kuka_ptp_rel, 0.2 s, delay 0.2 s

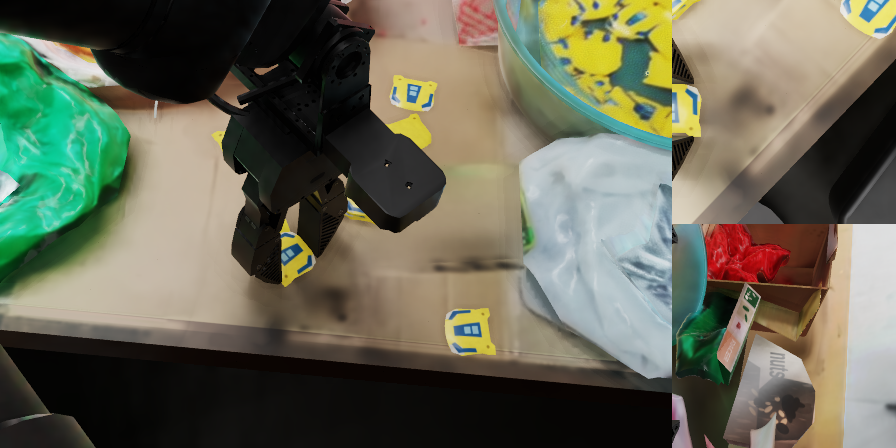R joints 3 -10 -34 -149 -7 66 43, 486 -338 286, 94 26 -24, 27 -96 1, 108. L joints 72 141 44 -104 8 6 -52, 409 176 13, 2 -1 -100, -61 79 -2, 36. Camera -10 199 702, 54 -7 -84, -4 -100 6

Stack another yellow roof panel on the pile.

L: PTP_REL {A1 -0.89, A2 -0.38, A3 0.21, A4 -0.72, A5 0.52, A6 0.23, A7 -0.69}
L: GRIP(26.5)
